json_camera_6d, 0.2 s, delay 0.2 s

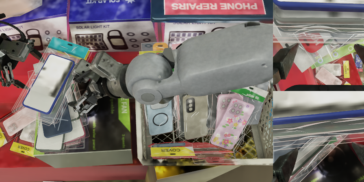R -169 -3 780, -66 8 75, 32 -87 38, 88. L -279 -41 794, 44 49 75, -32 87 -38, 88. Camera 1123, 0 -40 -92
{"right": {"position": [-0.169, -0.003, 0.780], "rotation": [-0.680, -0.492, -0.544, 0.324, -0.867, 0.378], "gripper": 0.088}, "left": {"position": [-0.279, -0.041, 0.794], "rotation": [0.838, 0.070, -0.541, -0.318, 0.868, -0.381], "gripper": 0.088}}

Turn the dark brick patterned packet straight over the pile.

{"right": {"position": [-0.175, -0.010, 0.771], "rotation": [-0.674, -0.491, -0.553, 0.323, -0.868, 0.377], "gripper": 0.088}, "left": {"position": [-0.270, -0.041, 0.786], "rotation": [0.831, 0.067, -0.553, -0.322, 0.867, -0.380], "gripper": 0.088}}
